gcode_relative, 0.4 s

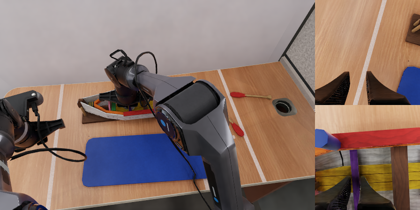R 393 48 34, 21 -2 -98, -10 -99 0, 12. L 254 290 122, 30 16 -94, 32 -95 -6, 23. Camera -31 6 646, 56 -7 -83, -12 -99 0

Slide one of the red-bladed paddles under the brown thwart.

T1 G91 G1 X-0.2 Y-0.2 Z2.0 A-0.4 B0.4 C0.0 S21.7
T2 G91 G1 X0.0 Y0.0 Z0.0 A0.0 B0.0 C0.0 S23.2
